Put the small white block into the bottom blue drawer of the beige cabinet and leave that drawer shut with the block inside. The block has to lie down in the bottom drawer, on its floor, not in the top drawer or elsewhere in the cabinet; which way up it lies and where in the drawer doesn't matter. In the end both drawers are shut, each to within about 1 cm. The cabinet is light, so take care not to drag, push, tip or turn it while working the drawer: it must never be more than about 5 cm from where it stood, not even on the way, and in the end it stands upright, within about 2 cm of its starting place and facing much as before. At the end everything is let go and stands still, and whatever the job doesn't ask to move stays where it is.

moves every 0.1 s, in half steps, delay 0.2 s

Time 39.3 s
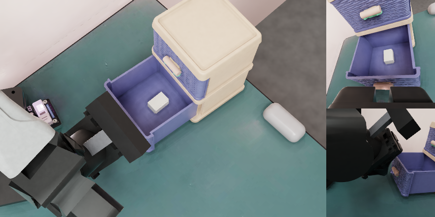C567 R480671315543556571562538431000

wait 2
R508500502
R517502506
R529502514
R537502521
R541500525
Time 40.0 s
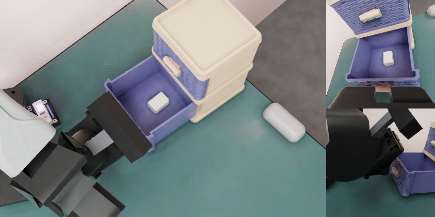C567 R482671315544555571562538432000

R546498523
R548498524500506500500
R548500524500508500500
R549500523498508499500
R551500519497508501500
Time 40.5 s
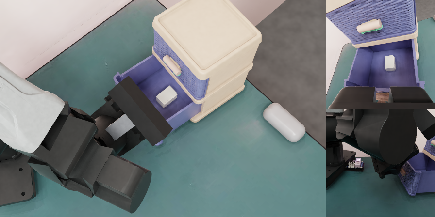C567 R488671321542555572564539433000

R551500519497508501500
R553500520497508501500
R555500519496506498500
R555502519496506498500
R557500520496506498500
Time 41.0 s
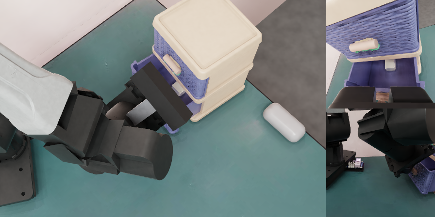C567 R494671326542555572563539433000

R562496520496508498500
R562494515496508496500
R562492511494508495500
R555492507494506495500
R552492504494506495500
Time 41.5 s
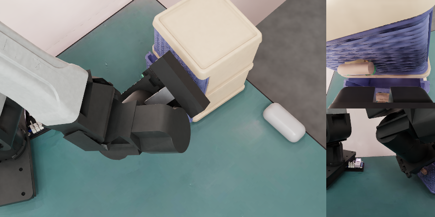C567 R500672332541556572562541433000

R547492501495506493500
R545492500495506493500
R525484481492506494500
R508478466492504494500
R505478464492504494500
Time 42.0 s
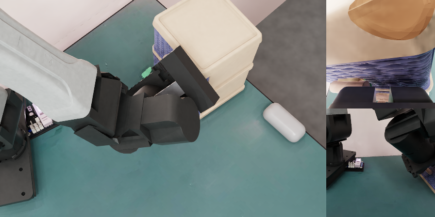C567 R502672334541556572561542433000

R493470461491500495531
R483466462491496500531
R476458459492494503540
R470454458494494504540
R472466475496492504535
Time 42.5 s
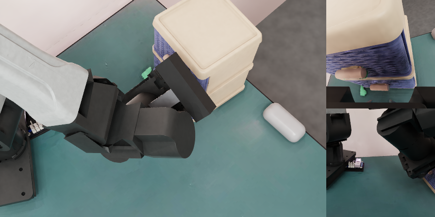C567 R501669327544558569560539430035

R478480491497492505514
R484490501498492504500
R493490501
R501488498
R504488497
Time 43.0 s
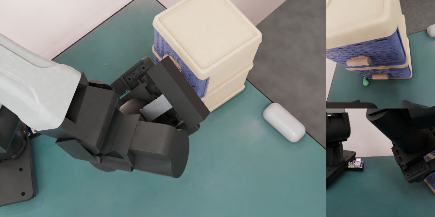C567 R497665323541560569560539430075

R505488498
R505490498
R505494498
hold
hold
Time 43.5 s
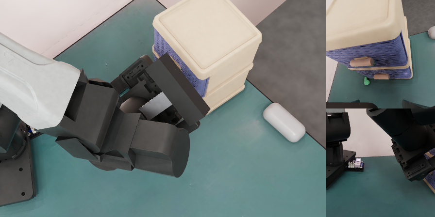C567 R498664323540560569562538431075

hold
hold
hold
hold
hold
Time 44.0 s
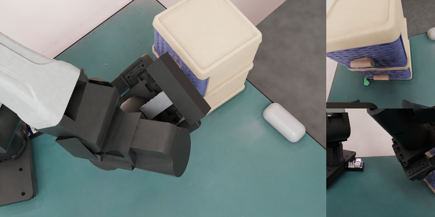C567 R498664323541560569562538431075

hold
hold
hold
hold
hold
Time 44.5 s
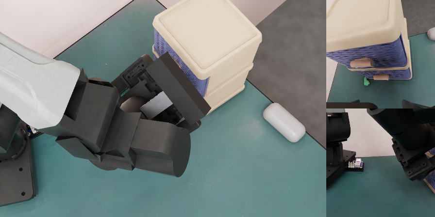C567 R498664323541560569562538431075

hold
hold
hold
hold
hold
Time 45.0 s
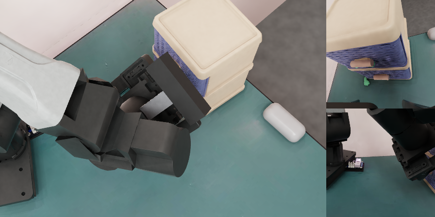C567 R498664323541560569562538431075

done
